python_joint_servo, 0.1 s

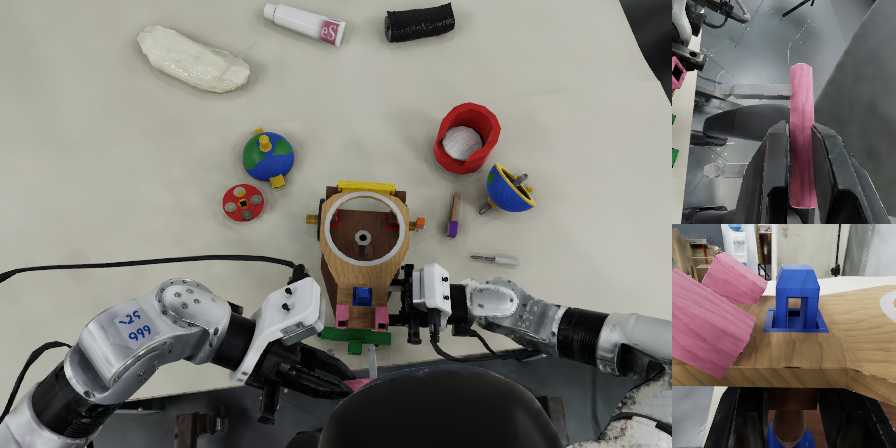R joints -52 -56 87 -2 59 -39 27, 223 13 102, 15 99 1, 99 -15 -1, 22. L joints -51 74 -16 -33 -88 65 -51, 126 36 189, -38 -83 -40, -83 12 54, 12. Camera 94 49 686, 37 -5 -93, -13 -99 0
right.servo_j([-0.916, -0.978, 1.516, -0.040, 1.034, -0.683, 0.465])
right.gripper.move(0.022)
left.servo_j([-0.887, 1.293, -0.278, -0.574, -1.540, 1.132, -0.898])
left.gripper.move(0.012)

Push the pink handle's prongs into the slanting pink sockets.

right.servo_j([-0.915, -0.980, 1.518, -0.037, 1.032, -0.687, 0.464])
right.gripper.move(0.000)
left.servo_j([-1.165, 1.175, -0.442, -0.470, -1.545, 1.305, -0.876])
left.gripper.move(0.000)
